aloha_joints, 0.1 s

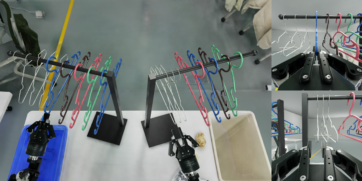R joints -2 -27 59 106 28 24 15, 408 -184 409, 90 34 28, 35 -94 0, 25. L joints -4 37 -74 -79 -64 -36 19, 460 378 433, 90 -24 35, -26 -97 0, 6. Camera 159 -25 1223, 48 2 -88, 2 -100 -1
[-0.064, 0.651, -1.285, -1.377, -1.114, -0.630, 0.326, 0.06, -0.038, -0.470, 1.033, 1.858, 0.497, 0.423, 0.264, 0.29]

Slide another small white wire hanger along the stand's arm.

[-0.109, 0.587, -1.265, -1.288, -1.102, -0.693, 0.375, 0.00, 0.000, -0.455, 1.030, 1.839, 0.505, 0.402, 0.261, 0.28]
